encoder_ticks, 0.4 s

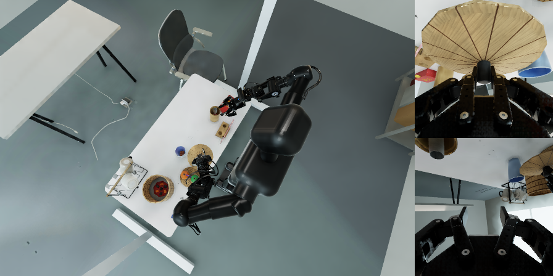R joints 59 -83 -4 119 -98 -7 8, 337 -216 280, 61 61 -51, -66 74 10, 57. L joints -67 38 22 -116 91 4 35, 310 93 140, 49 -46 -74, 67 74 -2, 24. Camera 147 261 1297, 16 -25 -95, -85 -53 0
2719,1104,2006,3400,936,1968,2138,57,1289,2480,2302,724,3080,2099,2441,24

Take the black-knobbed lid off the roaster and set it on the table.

2719,1104,2006,3400,936,1968,2138,58,1353,2369,2289,853,3113,2105,2424,9
